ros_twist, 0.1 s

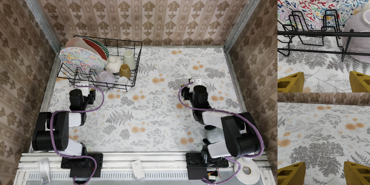R 374 -250 109, 91 4 -42, 6 -100 3, 47. L 364 319 82, 89 3 -45, -1 -100 -9, 51. Camera -164 24 992, 49 0 -87, 0 -100 0

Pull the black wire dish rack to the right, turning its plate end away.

right_twist: {linear: {x: -0.012, y: 0.251, z: 0.043}, angular: {x: -0.41, y: -0.13, z: 0.89}}
right_gripper: {position: 0.038}
left_twist: {linear: {x: 0.002, y: 0.022, z: 0.062}, angular: {x: -0.81, y: -0.30, z: 0.32}}
left_gripper: {position: 0.048}
